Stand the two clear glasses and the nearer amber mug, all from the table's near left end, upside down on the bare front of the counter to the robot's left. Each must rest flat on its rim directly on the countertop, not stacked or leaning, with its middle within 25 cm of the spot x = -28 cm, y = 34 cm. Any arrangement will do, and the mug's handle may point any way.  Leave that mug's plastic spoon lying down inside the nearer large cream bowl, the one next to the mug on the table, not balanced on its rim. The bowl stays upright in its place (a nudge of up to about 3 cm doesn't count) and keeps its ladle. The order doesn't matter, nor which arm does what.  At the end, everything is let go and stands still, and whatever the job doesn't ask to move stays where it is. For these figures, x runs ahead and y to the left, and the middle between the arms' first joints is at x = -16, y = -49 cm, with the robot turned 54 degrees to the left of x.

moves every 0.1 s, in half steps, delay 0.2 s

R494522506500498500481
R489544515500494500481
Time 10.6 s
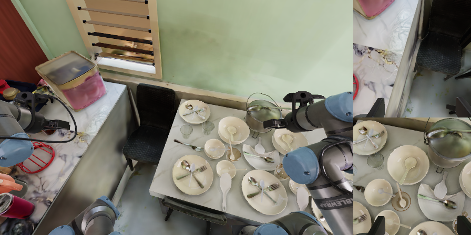C551 R600645355499589547600501500087 L378646352502589546600497501087

R478584527498490500482
R472606534496488500500
R468626538496486498500
R466628540498484498500
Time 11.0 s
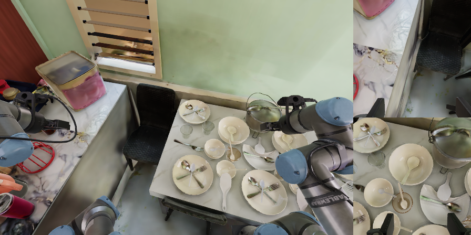C551 R598654359498589546600501504068 L378646352502589546600497501087

R466630540498484498500
R466628540496484500500
R466628540496484500500
R466630540496484500500
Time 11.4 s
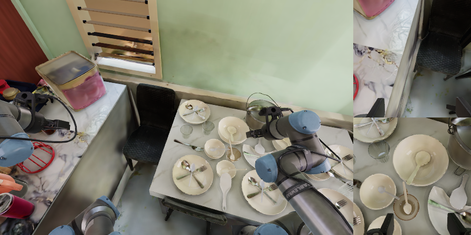C551 R592677366494589544599500513068 L378646352502589546600497501087

R468624538498486498500
R468618534498486498500
R475588525498490500500
R483566519498492500500
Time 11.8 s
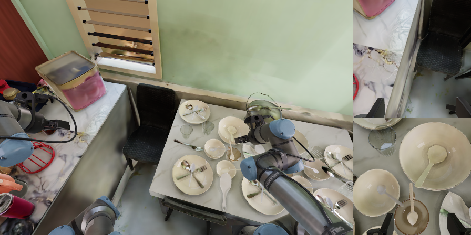C551 R586700373490590542597500523068 L378646352502589546600497501087

R492530508
R496516504
R500502500
R500500500
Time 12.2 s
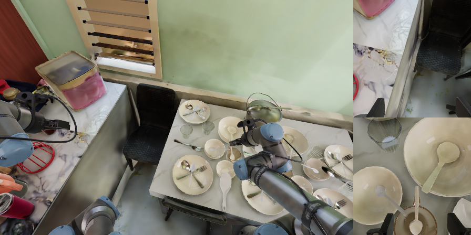C551 R583711376489591541596500527068 L378646352502589546600497501087

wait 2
R496522506500502500460
R493542512500502500460
R491570523500504500460
R490578529500502500467
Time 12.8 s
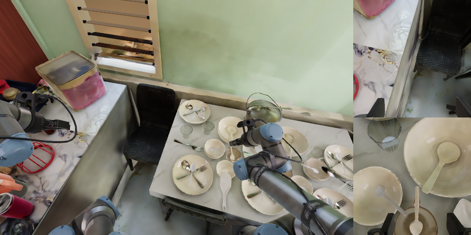C551 R583713377489591541596500526059 L378646352502589546600497501087

R492574527498502500481
R493560522498500500492
R495542516
R495532516
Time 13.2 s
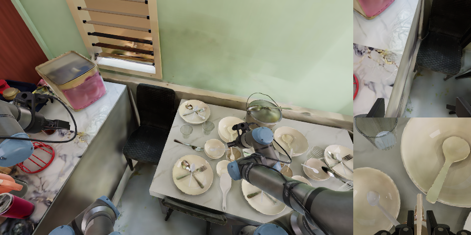C551 R581725382489591541597500525018 L378646352502589546600497501087

R496516508500500500482
R498506504500500500482
R500500500500500500484
R500500500500500500493
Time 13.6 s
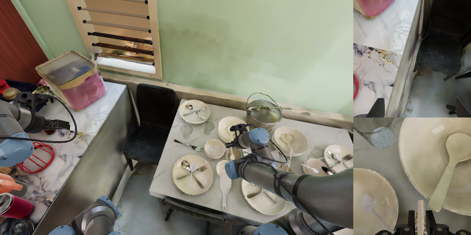C551 R581730384489591540597500525012 L378646352502589546600497501087

R500500500500500500493
R500500500500500500493
R498478496
R496456494
R496418496494508500493
R498400502486516501493
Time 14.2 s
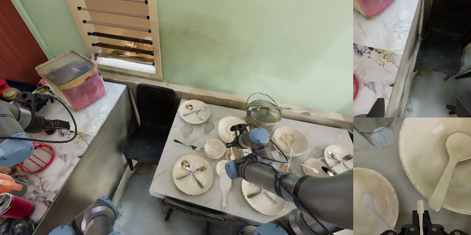C551 R581729383489591540597500525007 L378646352502589546600497501087

R505406552472528500493
R514428597464536500493
R520466639458540500493
R520488645458542500493
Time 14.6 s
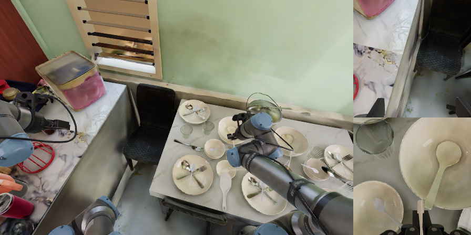C551 R581713388494595531599502514007 L378646352502589546600497501087

R518520647456540501493
R518536641456542499493
R513584591468530500493
R507616550482518499493
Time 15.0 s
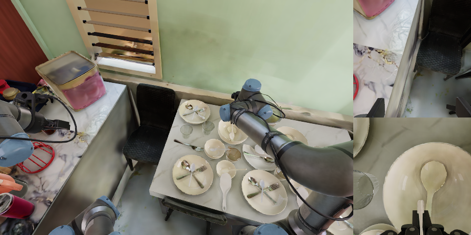C551 R584711414498600505599502487007 L378646352502589546600497501087

R502624508494506500493
R502604506
R502574498
R500556500
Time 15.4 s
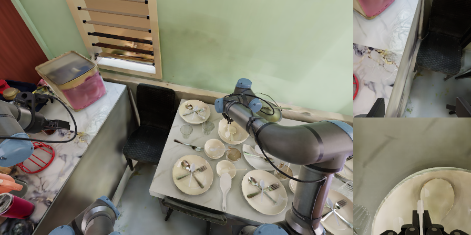C551 R586729423498600494597500476007 L378646352502589546600497501087

R500530498498500500514
R500514500498500500507
R500502498498500500507
hold
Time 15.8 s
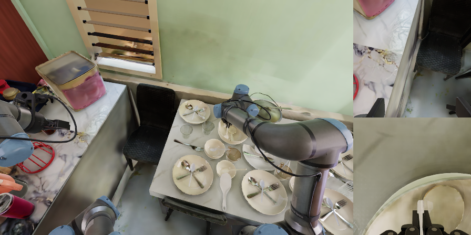C551 R586738423498600494597500476012 L378646352502589546600497501087

hold
hold
hold
R500478500
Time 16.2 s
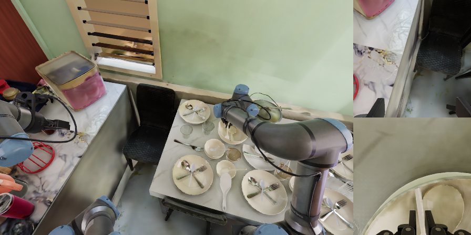C551 R586738423498600493597500475014 L378646352502589546600497501087

R500454500
R502408496502504502516
R501382490506508504516
R509392447508514508515
R515420409509516510500
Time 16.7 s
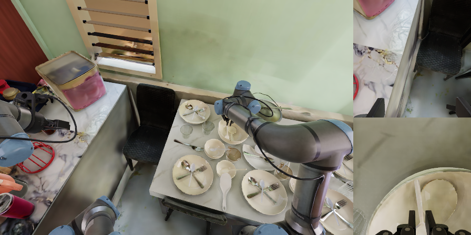C551 R586728422498600493597500474021 L378646352502589546600497501087

R523460374509520512500
R523480370511520511500
R524498364511520511500
R524498364511518509500
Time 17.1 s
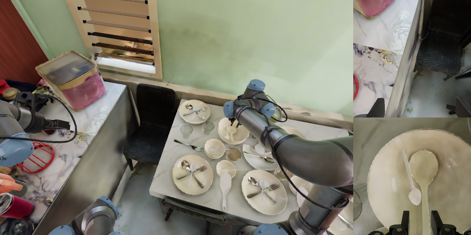C551 R589715406492600499593508465030 L378646352502589546600497501087

R524498364509520510500
R524498364509520510500
R521506373509518512500
R517518381509516510500
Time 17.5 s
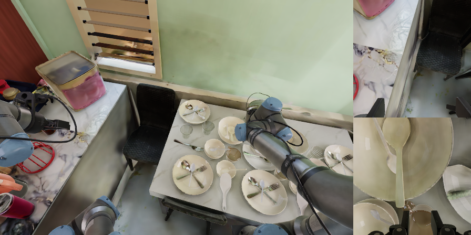C551 R593715381486599506588516454030 L378646352502589546600497501087

R504532428506512506500
R494542466504506502500
R492530498
R498514498
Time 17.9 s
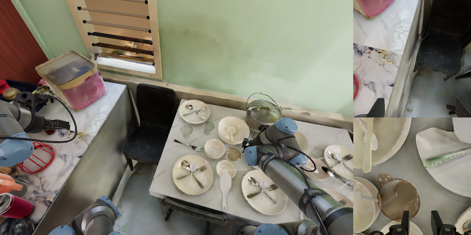C551 R595719363481597512582522447030 L378646352502589546600497501087

hold
hold
R496526502
R494552504
R488576507498502500500
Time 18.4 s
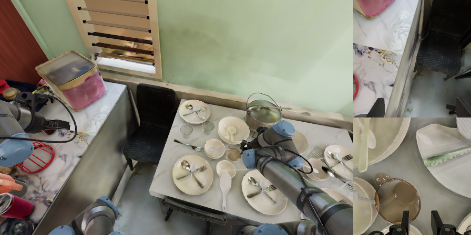C551 R594722363481597513582523447030 L378646352502589546600497501087

R488576509
R488562507
R492546504
R496522500500500500470
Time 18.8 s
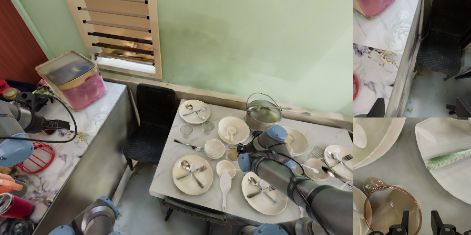C551 R593734364481597512581522446030 L378646352502589546600497501087

R498510500500500500470
R500500498500500500472
R500500500500500500486
R500500500500500500494
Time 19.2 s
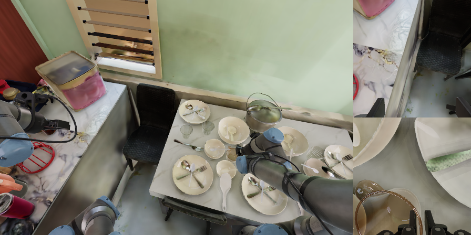C551 R592738365481597512581522446010 L378646352502589546600497501087

R500500500500500500494
R519486483500500500494 L508502508498504494500
R538470468 L517504513495508488500
R542422466504500506494 L532506526491516478500
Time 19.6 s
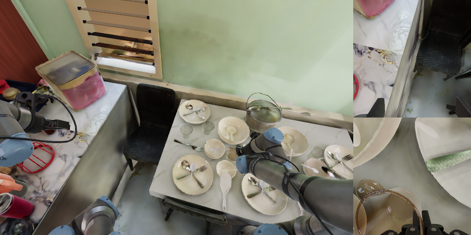C551 R592738365481597512581522446006 L378646352503589546600496501087

R531386476507500510494 L540508534489520475500
R494356492515500521494 L546508541486524469500
R466356500520500529494 L549510543486526467500
R414380509524500535494 L551508543486526465500
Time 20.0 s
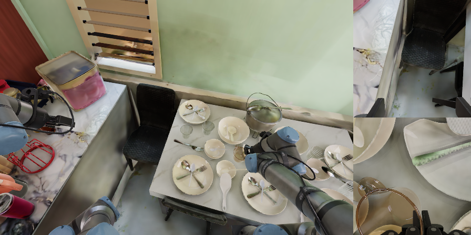C551 R598724360477596514580527447006 L384647357519590540598483492087

R387404513524500535494 L553510545484526465500
R357434514522500535494 L551508543484526465500
R353446514522500537494 L551510543484528465500
R349454515522500537494 L551508543486528465500
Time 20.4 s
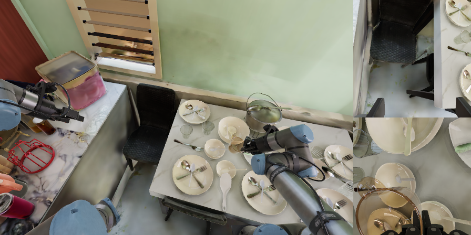C551 R583703361458587528572550453006 L393649365544586526590461480087

R351454515524500537494 L551508543486526465500
R351456515522500535494 L551508543486526465500
R348456513522500535494 L549510543484526465500
R350456513522500535494 L551510545484526465500
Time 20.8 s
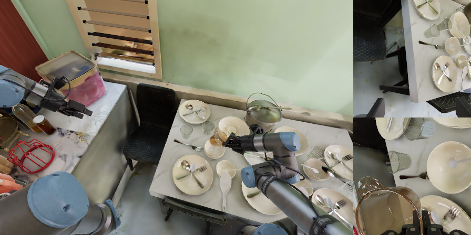C551 R556694364440570539558572462006 L402650372565575509574440470087

R350456513524500537494 L549508545484526465500
R353458514522500535494 L551508543486526465500
R351458515522500535494 L548508541486526465500
R351456515522500535494 L552510539486526465500
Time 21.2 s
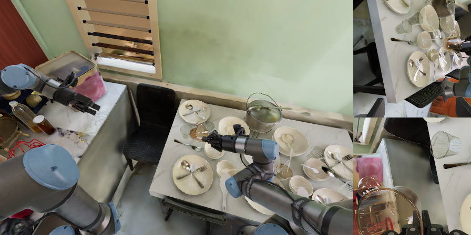C551 R529685367427548548540588474006 L411652380580559491553422467087

R351454515524500537495 L554508537484526465500
R350454513524500537495 L560508529484526465500
R350454513522500535495 L561506523484526465500
R350454513522500535495 L565506510486526465500
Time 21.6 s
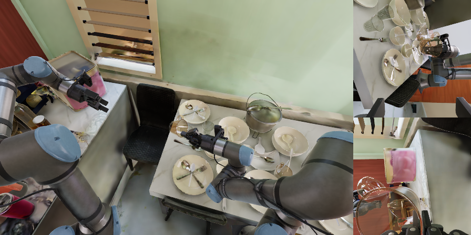C551 R501677370419523553519597487006 L420653387588538472529410468087

R353454514522500535495 L564504500486526465500
R356456512522498535495 L557502487486524467500
R360456512522500535495 L549500479486522471500
R392466508518500527495 L535500480491516478500
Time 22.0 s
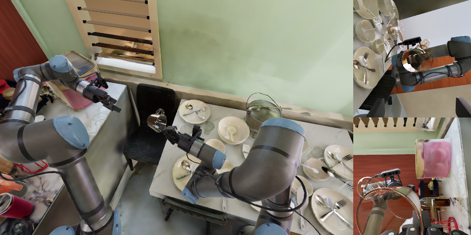C551 R474669372416497555497600502006 L432654388588515455503403474087

R420476507513500519495 L525500485493512484500
R464490504506500508495 L512500493498506492500
R484496501 L506502498
hold
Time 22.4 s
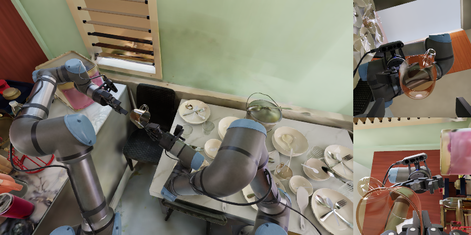C551 R456663374418478553482598512006 L438654385584501446488403480087

hold
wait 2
L515500489
L531498478
L552496463
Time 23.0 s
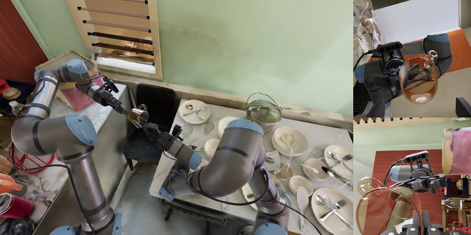C551 R455663374418477553481597513006 L438654385584500445487403481087

L562494456
L558496459
L548496467
L535498478
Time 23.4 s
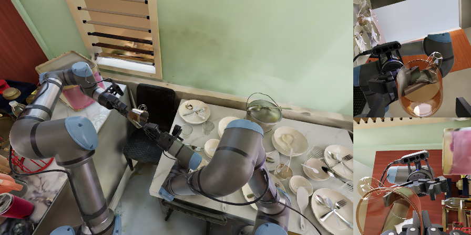C551 R455663374418477553481597513006 L447654379584500445487403481087

L529498480
L515498489500500500460
L506496496500500500460
L500496500502500500460
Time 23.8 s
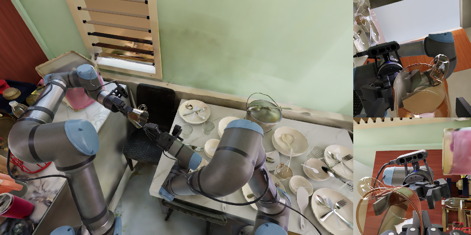C551 R455663374418477553481597513006 L453654375584500445487403481087

L498500500502500500460
L498500500502500500460
L500500500500500500460
R500498500500500500525
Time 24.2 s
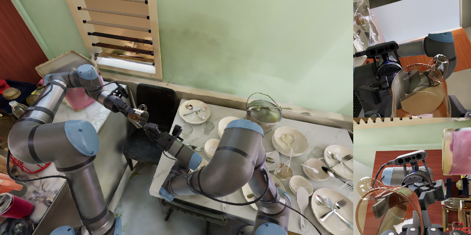C551 R455663374418477553481597513006 L454654374584500445487403481072

R500500500500500500525
R517504489498500500525 L477500515502500502490
R535510480498500500513 L454500529
R569522478487504491500 L413506555511500515490
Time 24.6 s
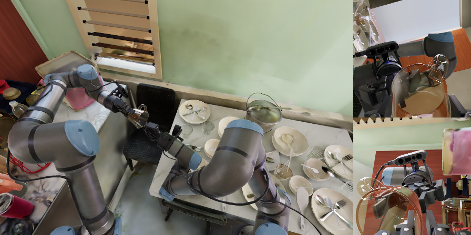C551 R455663374418477553481597513023 L454654375584500445487403481072

R589530485479506481500 L394512566518500527490
R607538510470510472500 L376528575524500539490
R610540530466510470500 L376540571526500541490
R609542546464512468500 L376556567527500545490
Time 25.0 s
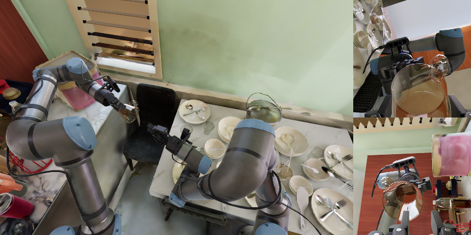C551 R467667371418488557489599504030 L439655384583513446498404473072

R609542546464512468500 L377562563529500544490
R609544548466512468500 L377568563527498545490
R611544546464512468500 L377566563528498542490
R611544546464512468500 L377566563528498542490
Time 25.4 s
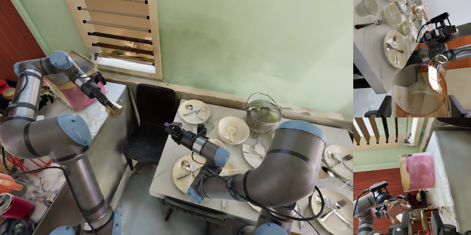C551 R487675378423517562508598483030 L416665396575544450523413457072

R611544544464512468500 L377566563528500542490
R611544544464512468500 L377566563528500542490
R611542544464512468500 L377564563526500543490
R609542544464512468500 L377566561526500543490
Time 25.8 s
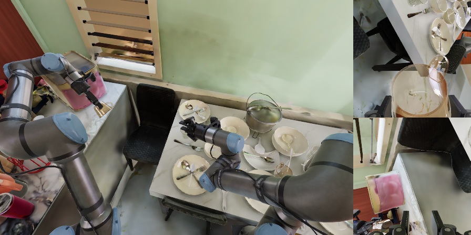C551 R507683386435546560525588460030 L394678408559571461545431443071

R611542546466512468500 L375562561529500544490
R611542544466512468500 L377568561529500544490
R611540544466512468500 L379564561529498544490
R609542544464512470500 L393584554528498542490
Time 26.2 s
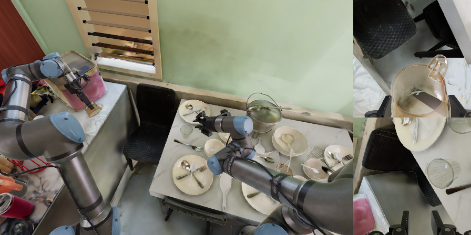C551 R527691394451571551538570440030 L372691420537590475560457432071

R611544544464512468500 L404600546528498542490
R601562544464512468500 L436612530524500537490
R590572541464512466500 L459610520520500531490
R560592535466512472500 L486594509511500517490
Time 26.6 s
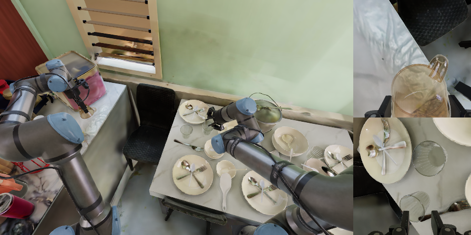C551 R546698402470588536544547423030 L353707429511599492568487428071

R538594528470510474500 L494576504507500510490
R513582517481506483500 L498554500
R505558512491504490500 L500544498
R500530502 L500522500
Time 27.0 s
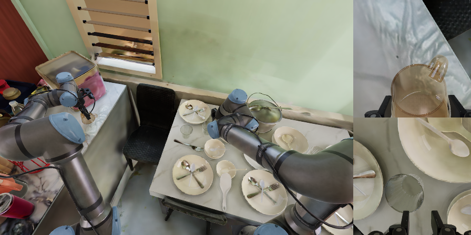C551 R557714409488597519545523414030 L350724431500600500569500427071

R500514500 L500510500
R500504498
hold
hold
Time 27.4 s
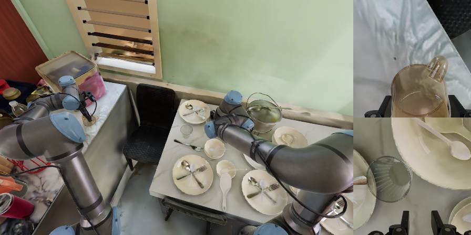C551 R557719410491598518544520413030 L350728431500600500569500427071

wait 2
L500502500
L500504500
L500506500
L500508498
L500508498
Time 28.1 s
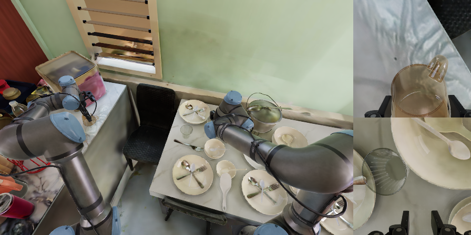C551 R557719409491598517544520413030 L350728431500600500569500427071

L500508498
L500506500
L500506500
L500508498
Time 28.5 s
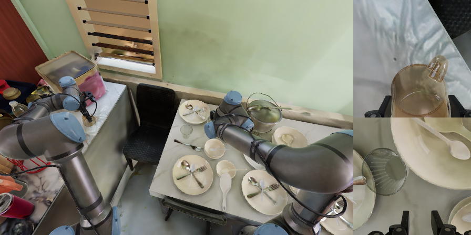C551 R557719409491598517544520413030 L350729431500600500569500427071

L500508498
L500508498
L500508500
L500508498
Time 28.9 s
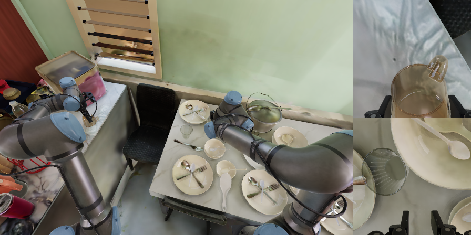C551 R557719409491598517544520413030 L350730431500600500569500427071

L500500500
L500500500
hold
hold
